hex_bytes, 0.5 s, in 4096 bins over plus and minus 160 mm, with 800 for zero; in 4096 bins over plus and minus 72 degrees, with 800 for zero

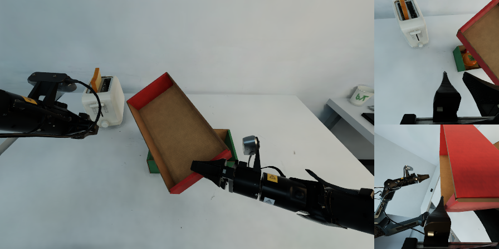R 39 328 202, -90 17 39, 32 88 35, 58. L -243 274 277, 12 80 59, 99 -4 -16, 39. Camera 512, 1 68 73, 100 -2 0

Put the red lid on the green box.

9B291B77776B89B4788807FE7FD8018027FE80099D
